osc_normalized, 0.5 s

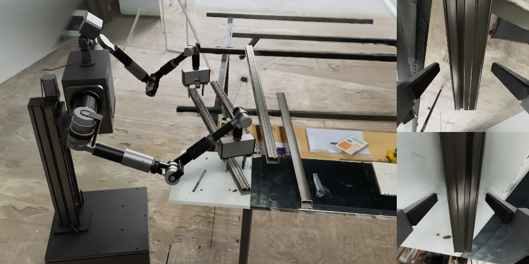R 688 -322 24, -1 0 -100, 99 14 -1, 72. L 591 363 25, 0 0 -100, -99 -14 0, 73. Base. Camera 348 -1783 1241, 10 82 -56, 99 -12 0

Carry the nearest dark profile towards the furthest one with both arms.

[0.000, 0.002, -0.021, 0.003, -0.001, 0.002, -0.60, 0.000, 0.000, -0.024, 0.000, 0.000, 0.000, -0.60, 0.000, 0.000, 0.000]
